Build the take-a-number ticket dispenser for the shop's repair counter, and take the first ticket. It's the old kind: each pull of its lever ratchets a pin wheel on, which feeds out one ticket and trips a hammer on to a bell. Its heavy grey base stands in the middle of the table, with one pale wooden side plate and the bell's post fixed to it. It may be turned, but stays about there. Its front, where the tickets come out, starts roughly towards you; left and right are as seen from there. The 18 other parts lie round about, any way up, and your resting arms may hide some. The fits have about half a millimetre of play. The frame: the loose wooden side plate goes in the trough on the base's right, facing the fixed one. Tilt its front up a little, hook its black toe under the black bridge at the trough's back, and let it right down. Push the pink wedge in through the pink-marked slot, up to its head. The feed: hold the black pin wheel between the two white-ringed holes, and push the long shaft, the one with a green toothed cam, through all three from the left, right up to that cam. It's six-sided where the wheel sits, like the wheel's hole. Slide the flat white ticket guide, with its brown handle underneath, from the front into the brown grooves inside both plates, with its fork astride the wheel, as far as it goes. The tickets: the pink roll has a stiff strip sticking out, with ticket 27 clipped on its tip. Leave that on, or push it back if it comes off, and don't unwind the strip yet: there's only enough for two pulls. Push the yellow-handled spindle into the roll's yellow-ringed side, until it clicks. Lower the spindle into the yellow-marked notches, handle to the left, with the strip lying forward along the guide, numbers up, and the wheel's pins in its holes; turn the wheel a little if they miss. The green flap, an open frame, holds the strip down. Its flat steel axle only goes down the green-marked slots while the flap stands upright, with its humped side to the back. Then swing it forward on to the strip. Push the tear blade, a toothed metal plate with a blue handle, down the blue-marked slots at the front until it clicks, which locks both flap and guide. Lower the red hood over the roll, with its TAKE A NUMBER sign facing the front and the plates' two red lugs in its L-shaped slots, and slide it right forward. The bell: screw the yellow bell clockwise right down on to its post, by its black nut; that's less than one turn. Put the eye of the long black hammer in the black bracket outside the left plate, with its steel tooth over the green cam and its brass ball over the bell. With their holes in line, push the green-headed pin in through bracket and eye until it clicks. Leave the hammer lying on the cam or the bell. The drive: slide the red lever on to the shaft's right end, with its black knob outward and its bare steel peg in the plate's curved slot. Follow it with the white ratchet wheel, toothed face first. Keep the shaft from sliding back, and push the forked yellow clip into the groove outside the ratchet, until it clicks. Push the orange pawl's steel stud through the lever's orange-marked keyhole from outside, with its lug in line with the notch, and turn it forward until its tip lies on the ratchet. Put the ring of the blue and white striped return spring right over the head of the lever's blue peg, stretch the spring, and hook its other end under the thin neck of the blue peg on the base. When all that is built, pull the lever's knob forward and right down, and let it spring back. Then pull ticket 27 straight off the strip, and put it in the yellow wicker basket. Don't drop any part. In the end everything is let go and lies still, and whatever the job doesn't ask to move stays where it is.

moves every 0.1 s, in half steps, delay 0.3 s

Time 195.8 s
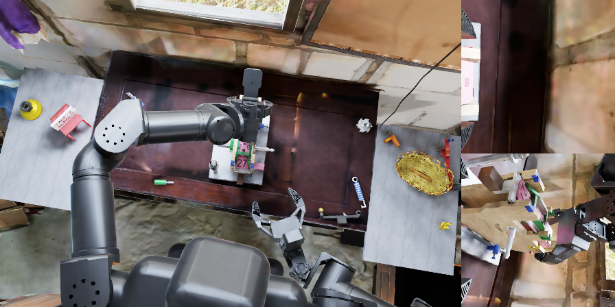C579 R529805283470524592595501531095e612752187 L516812350507586550599500487083e436726297

L500498500498500500495
L500498502500500500495
L500498502502500500490
L500498502502500500490
L500500500500500500490
L498500500500500500490
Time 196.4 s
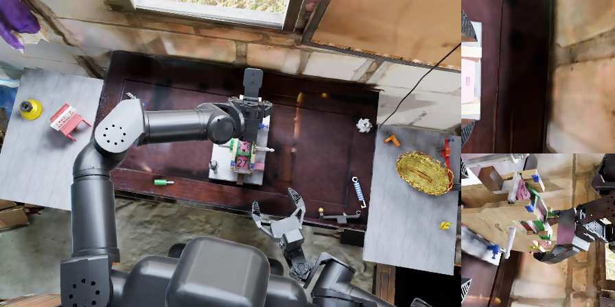C579 R529805283470524592595501531095e612752187 L517812350507587550599500486078e437726297

L498500500500500500490
L498500500500500500490
L500498500500500500490
L502498500500500500490
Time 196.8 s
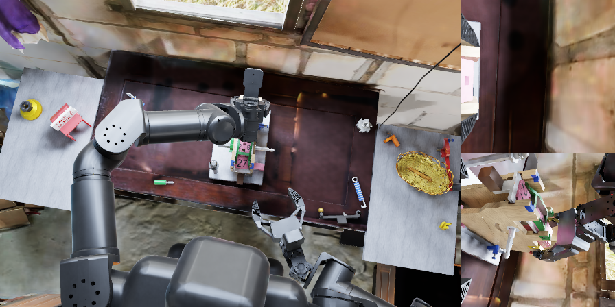C579 R529805283470524592595501531095e612752187 L517812350507586550599500486065e437726297

L502500500500500500495
L502500500500500500495
L502498500500500500495
L502498500500500500505
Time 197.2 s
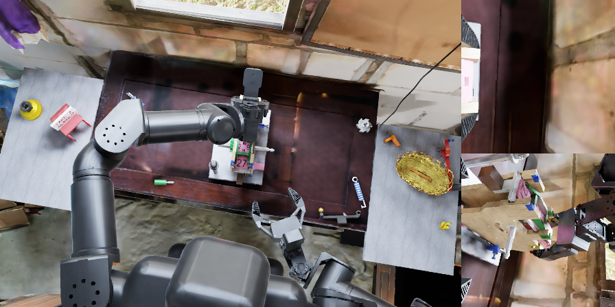C579 R529805283470524592595501531095e612752187 L516812350507586550599500487063e437726297

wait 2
L502500500500500500518
L502500500500500498518
L500500500500500498515
L496500501500500500507
